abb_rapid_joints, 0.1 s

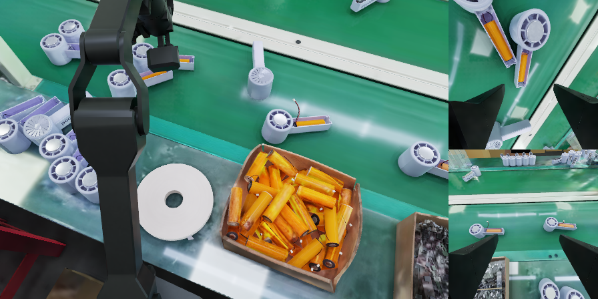R joints 0 70 73 -44 -1 1, 353 -311 279, 75 0 -66, -1 -100 -2, 86. L joints 23 138 131 -61 4 -97, 517 514 102, 37 8 -93, 81 47 36, 68. Camera 58 190 614, 43 18 -88, 38 -92 0
T_ROB_R: MoveAbsJ [-0.2,70.4,73.4,-44.5,-0.5,1.0], vmax, fine, tool0;
T_ROB_R: g_MoveTo 86.0;
T_ROB_L: MoveAbsJ [23.0,138.0,131.1,-61.2,3.6,-96.7], vmax, fine, tool0;
T_ROB_L: g_MoveTo 68.1;

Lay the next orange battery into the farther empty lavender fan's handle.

Stop;
